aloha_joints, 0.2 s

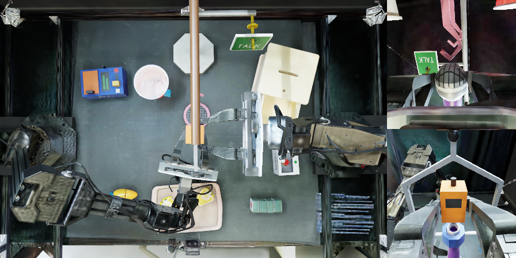R joints -8 -21 36 -26 -18 25, 27 -14 381, -1 100 1, 100 1 1, 32. L joints -23 38 -1 84 102 57, 30 -5 196, 98 -17 4, 17 98 8, 36. Camera 19 -3 861, 4 0 -100, 0 -100 0
[-0.399, 0.666, -0.023, 1.467, 1.782, 0.995, 0.60, -0.146, -0.372, 0.624, -0.457, -0.316, 0.437, 0.52]

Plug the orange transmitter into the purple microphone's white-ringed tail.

[-0.399, 0.666, -0.034, 1.465, 1.784, 0.994, 0.00, -0.146, -0.374, 0.625, -0.448, -0.319, 0.431, 0.00]
